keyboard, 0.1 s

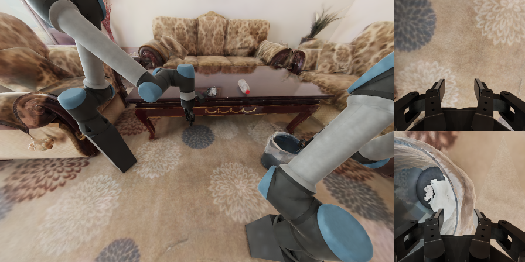R 761 678 474, -2 100 5, 37 6 -93, 45. L -40 450 545, 2 100 -5, 38 -5 -92, 45. Camera 957, 1 70 71, 100 -1 0

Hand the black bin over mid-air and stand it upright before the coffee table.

R> r16 L> x1
